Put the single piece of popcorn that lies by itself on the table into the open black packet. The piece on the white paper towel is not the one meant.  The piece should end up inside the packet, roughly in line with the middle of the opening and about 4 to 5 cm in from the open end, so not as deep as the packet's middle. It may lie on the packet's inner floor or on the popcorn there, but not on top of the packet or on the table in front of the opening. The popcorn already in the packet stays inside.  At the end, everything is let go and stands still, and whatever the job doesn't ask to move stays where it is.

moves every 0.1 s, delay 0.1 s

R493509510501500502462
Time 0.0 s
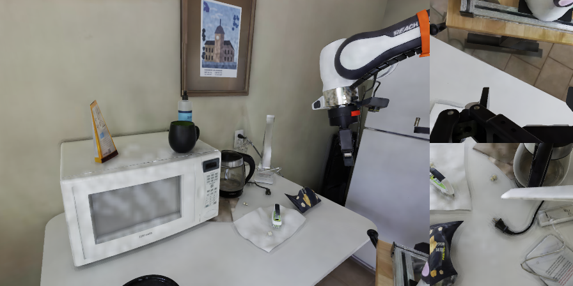C517 R601560401520595475452487414088e657464326

R486519519502499503462
R481526527503499504466
R478531530503499504476
R477533532503498505486
R477532532502498505500
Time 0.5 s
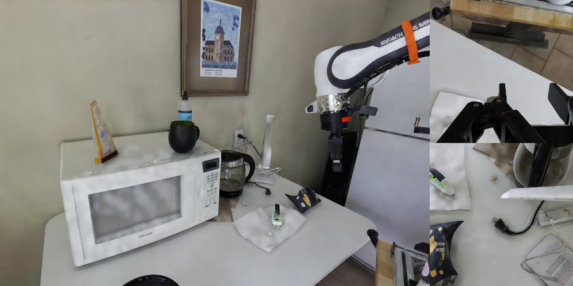C517 R596567408516596479452489413051e653462331

R476531533502498506500
R475530534502498506500
R474528535502498506500
R474528536503498506500
R473528537503498506500
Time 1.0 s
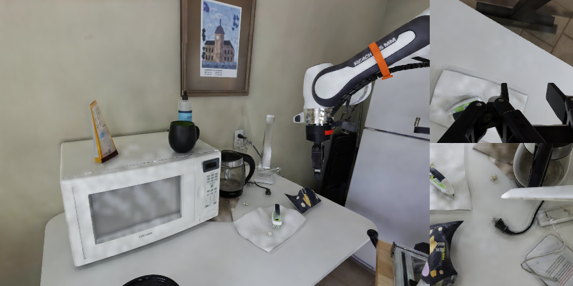C517 R588578419510598484454490412049e643459341

R474528537503499505500
R474528538503499505500
R474528539503498505500
R474527539503498505500
R474528540503498505500
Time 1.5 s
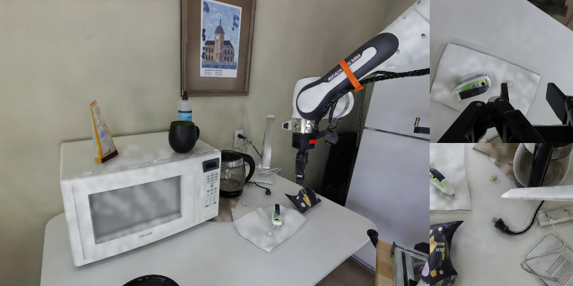C517 R579589430504599489456491411049e631460352

R474528541503498505500
R475528541504498505500
R475528541504498505500
R474528541504498505500
R474528540504498504500
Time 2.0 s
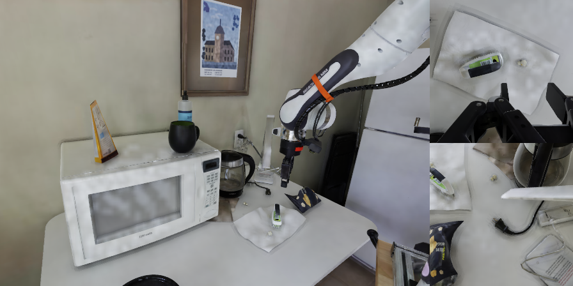C517 R570599442497600493457492410049e618463362

R473528541504497504500
R472529541504497505500
R473529541504498505500
R474529542504498505500
R474530543505498506500
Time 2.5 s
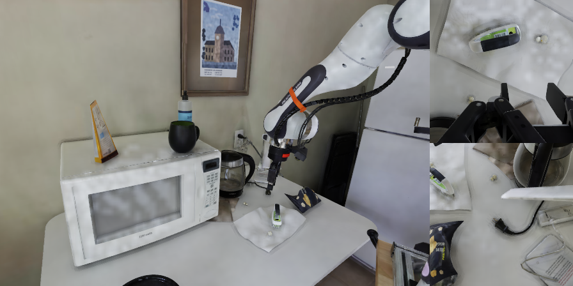C517 R560608454492600497459494409049e606470372

R474529542505498506500
R474531542505498506500
R474531542504498506500
R475531541504498506500
R475533540505498506500
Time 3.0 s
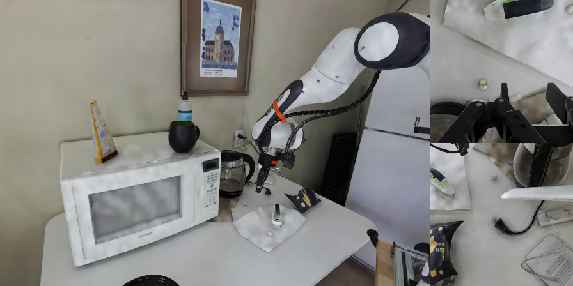C517 R551618466486599502461496408049e598480382

R475535539505498506500
R476534536505498506500
R481526529503499505500
R485524525503499505500
R488521521503499505500
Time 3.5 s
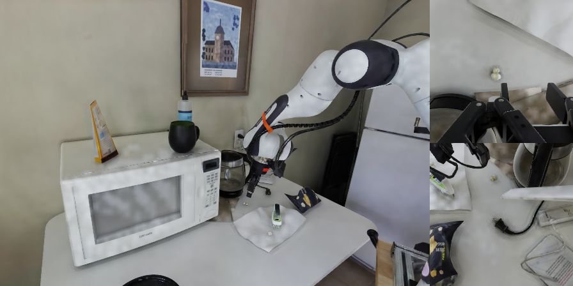C517 R544630475481598506462498408049e593491391

R489519519503499505500
R491517516503499504500
R491514515503499504500
R492512513503499503500
R492510512502499503500
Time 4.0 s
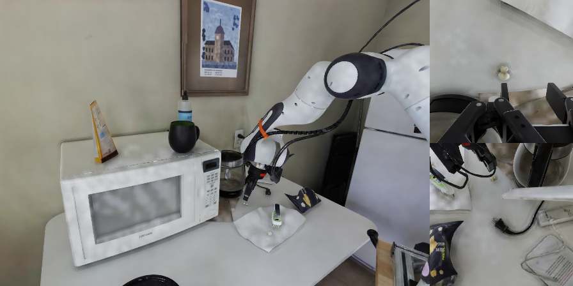C517 R542636479478597508462499407049e592497395

R493509512502499503500
R494509512502499503500
R494509511502499503500
R495506510502500503500
R496504508502500503500
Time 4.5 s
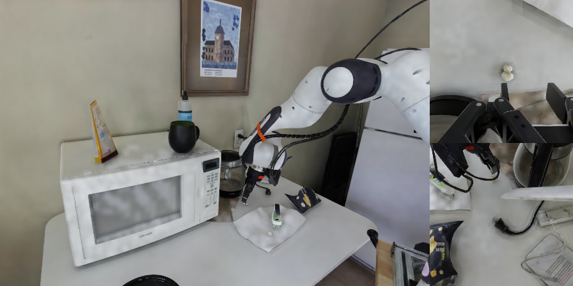C517 R540639481477597508463499407049e592500397

R497502507502500503500
R497501507
R498500506
R498500506
R497500506
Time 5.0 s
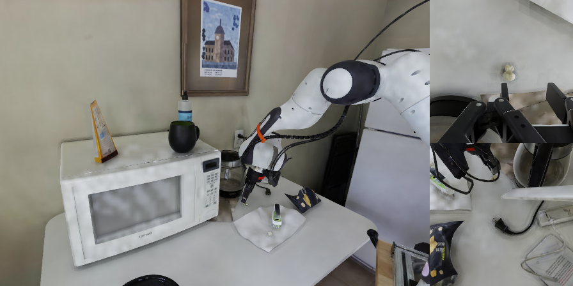C517 R540640481476597509463499407049e592500398

R497500506
R497500506
R498500506
R498500506
R498501505
R498501504
R498501504
R498501504
R499501504
R499501504
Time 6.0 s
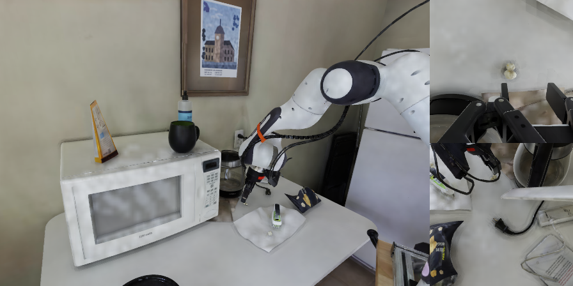C517 R540640482475596509463499407049e592501398

R499501503
R499500503
R499500502
R499500502
hold
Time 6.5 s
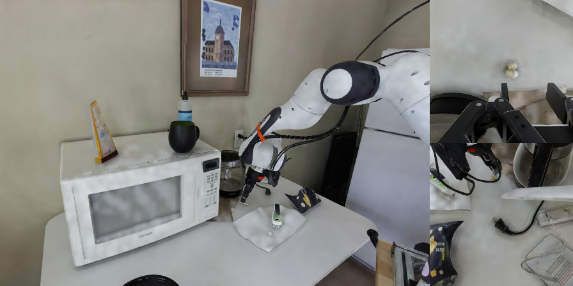C517 R540640482475596510463500407049e592501399

hold
R500503503
R500506504
R501508505
R501509505
R501510506
R501510506
R501509506
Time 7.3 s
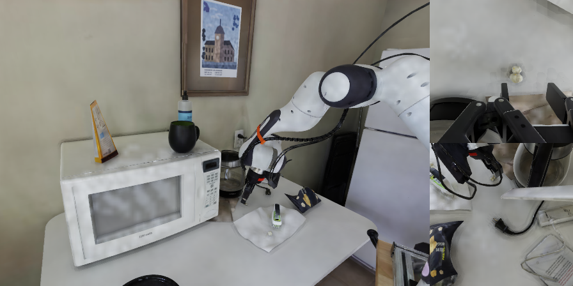C517 R540643483475596510463500407049e592503400

R500507505
R499507504
R499508503
R499507502
R499508502
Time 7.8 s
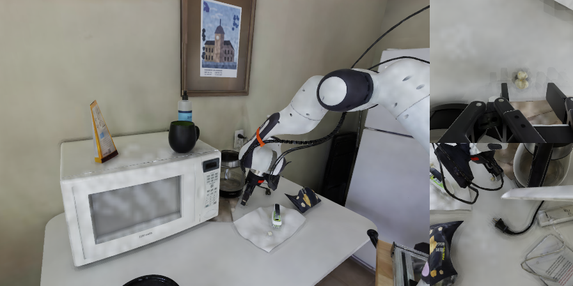C517 R540646484475596510463499407049e592506402

R499508502
R499507502
R499508502
R499508501
R499507501
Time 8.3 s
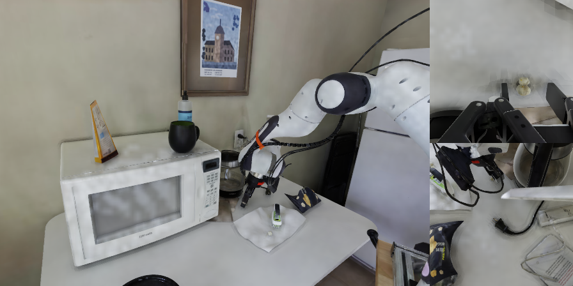C517 R540648485475596510463500407049e592508402

R500500500
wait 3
R502499500500500500492
R503498499500500500492
R503499499500500500495
R502500497
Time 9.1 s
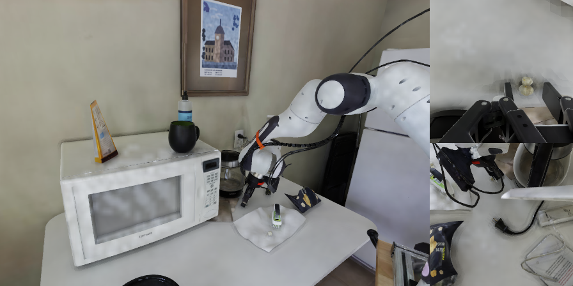C517 R541648485474596511463500407041e592508403

R502500496499500500460
R502499496499500500460
R502500496499500500462
R503498494499500499472
R503498493499500499483
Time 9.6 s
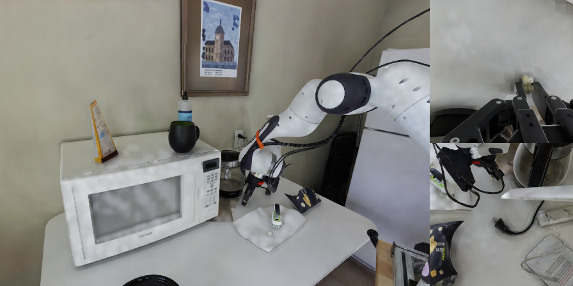C517 R541648486474596511462500407015e592508403

R502498493499500499487
R502498493499500499487
R502498493499500499487
R502498493
R502498493
R502498493
R502498493
R512484494493505502490
R521471497488511505490
R532460501483516508490
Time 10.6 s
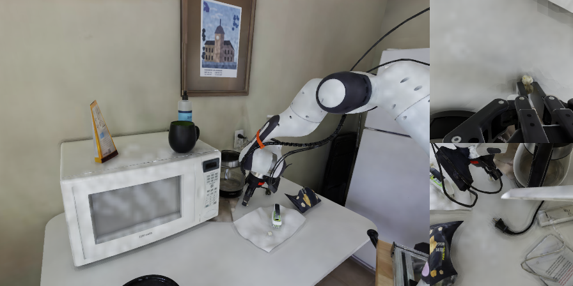C517 R542647484474596509461498408013e593506403

R541453506481519509490
R546454508480520510490
R547457508480520510490
R544464507481520510490
R541469507481519509490
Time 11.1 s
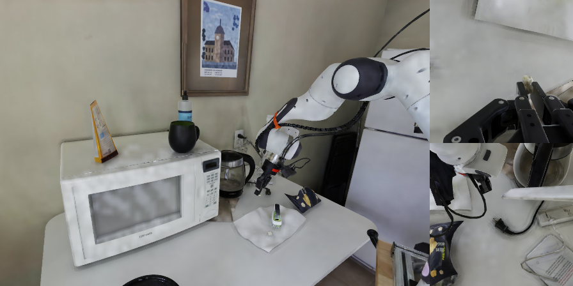C517 R557634487465593495443474422013e604498404

R529477505485515507490
R528478508486514507490
R529478511485515507490
R525481511487513506490
R531480514486514507490
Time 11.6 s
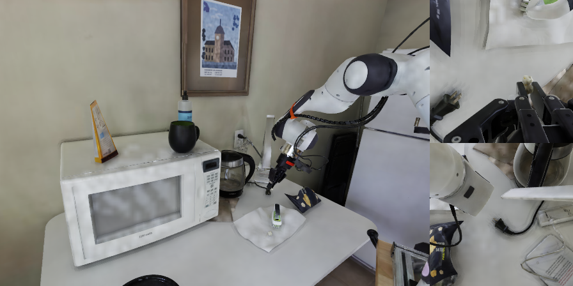C517 R571626488455588485433456440013e614495405

R534480515485515507490
R529483514487513506490
R533485516487514507490
R535487517485515507490
R529491516487513506490
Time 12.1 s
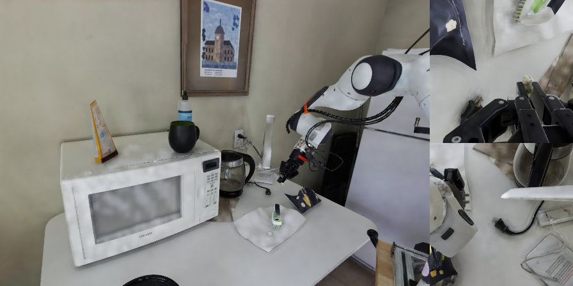C517 R583620491446582480429443460013e622495407

R534493519486514506490
R537494520485515507490
R531496518486513506490
R536498519486514506490
R539499520484515507490
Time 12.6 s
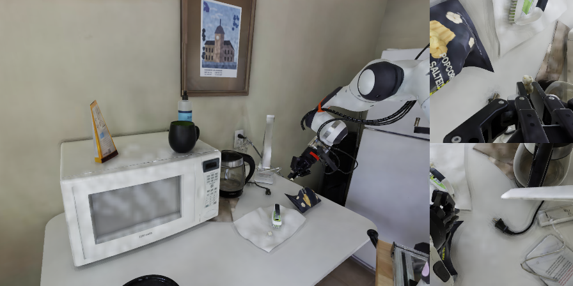C517 R596616494436574478428433482013e630499410

R532500518486512506490
R537502519485513506490
R540504519484514507490
R534504518486512506490
R538508518486513506490
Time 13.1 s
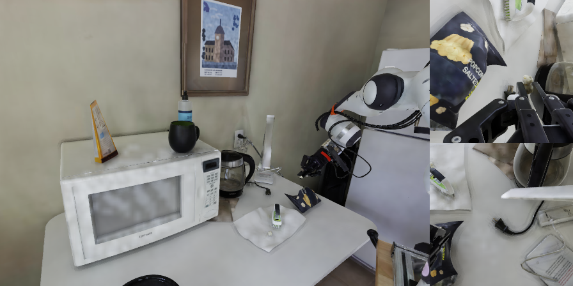C517 R609615498427565478433426505013e638506414

R540510519484514507490
R534510517486511506490
R536515517485512507490
R538519517484513507490
R532518515486511506490
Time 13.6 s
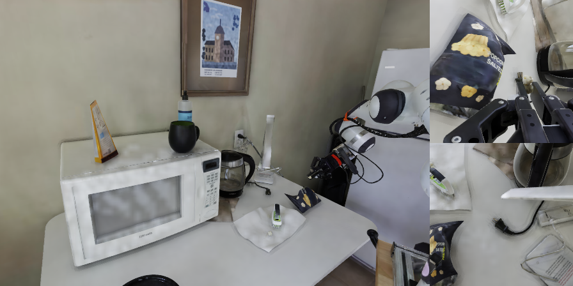C517 R622618502419556482441424528013e648517416

R531523514486512506490
R528525513486512506490
R524525512486511506490
R517519509489507505490
R513518508490506505490
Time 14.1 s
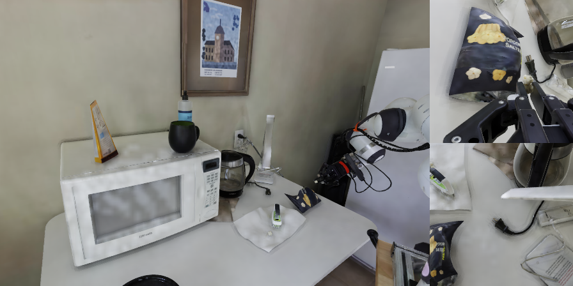C517 R632625505414548487452426547013e656530418

R509516507491506504490
R507515506492506504490
R507514504493505504490
R507512503493504504490
R507510503493504503490
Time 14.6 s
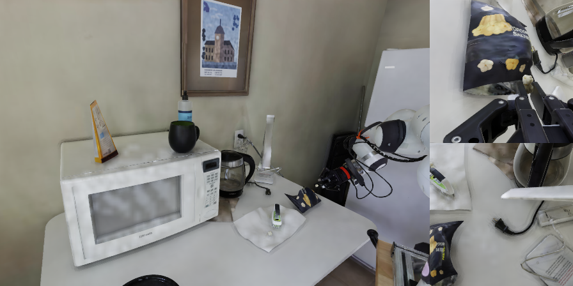C517 R634631507411544490458428556013e659540417

R507510503494504503490
R507509502494504503490
R506508502494503503490
R505506502495502502490
R505503501496501502490
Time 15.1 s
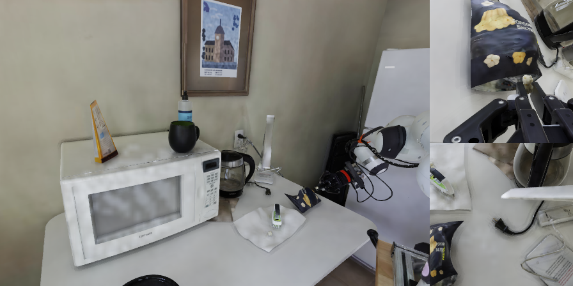C517 R635635507410542492462430561013e660544417

R504501501497501502490
R504500501497501502490
R504500500497501502490
R504500500497501502490
R504500500497500502490
R504501500497500501490
R504501500497500501490
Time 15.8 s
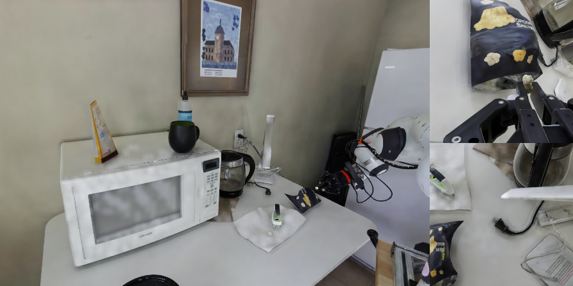C517 R635635507409542492462430561013e660546417

R504501499497501501490
R504501499497501501490
R504501499497501501490
R504501499497501501490
R504501499497501501490
R504501499497501501490
R504501499497500501490
R502501500
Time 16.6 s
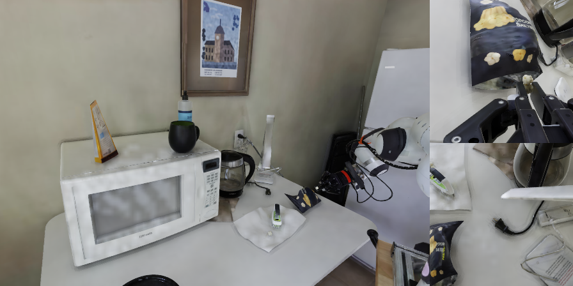C517 R635635507409541492463431562013e660546416

hold
hold
hold
hold
hold
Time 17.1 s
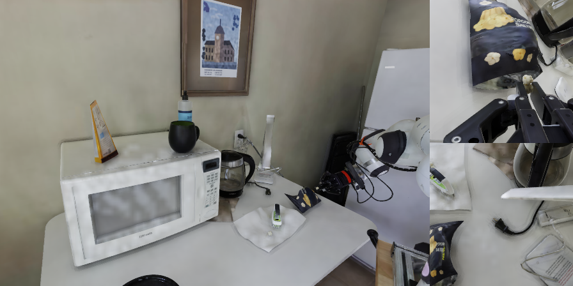C517 R636635508409541492464432563013e661549416

hold
R501501499
R501501498
R501501498
hold
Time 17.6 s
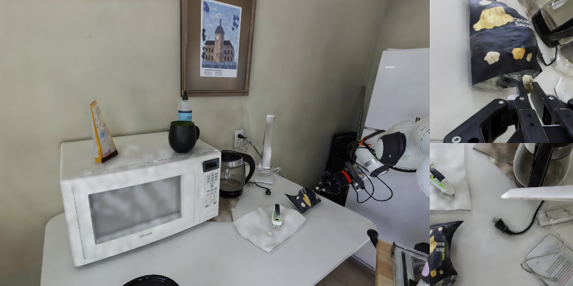C517 R636635508409540491464432563013e661550416

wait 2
R498503499
R496505499500500498490
R494507500
R492509501499500497490
R491511501499500496490
R491513502499500495490
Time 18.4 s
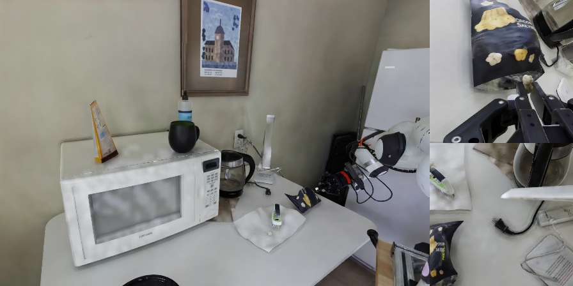C517 R635636507409540490463432563013e661550416

R493512503499501495490
R493512503500501495490
R494513503500501495490
R495512503500501495490
R497510502500501496490
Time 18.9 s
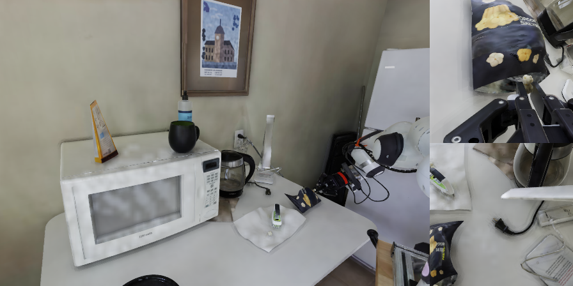C517 R632638507410542489461433564013e659551416

R498509502500501496490
R500508502500502497490
R500507502500502497490
R500507502500502497490
R500506502500502497490
R500506502500502497490
R500506502500502497490
R500506502500502497490
R500506503500501497490
R499504502
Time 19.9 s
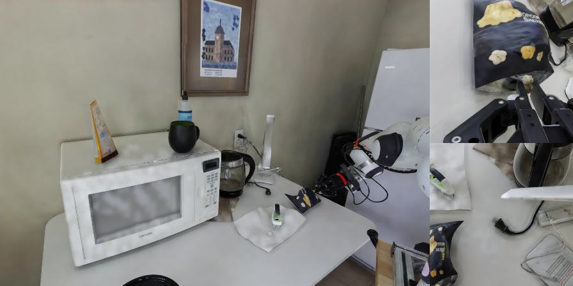C517 R632640507410543490461434564013e659551417

R499501501
hold
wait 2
R499503501
R497505501
R495506500
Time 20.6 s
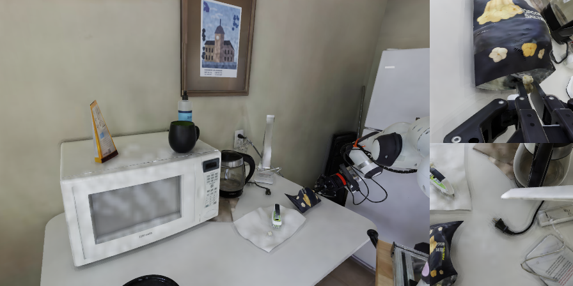C517 R631641508411544490460434564013e658551417

R495506499
R495505498500499499490
R495504498
R496503498
R497503498500498499490
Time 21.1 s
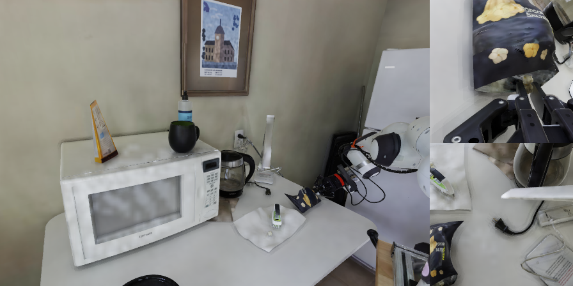C517 R629642508411545489459435564013e657551417

R498502498
R500501498
hold
hold
hold
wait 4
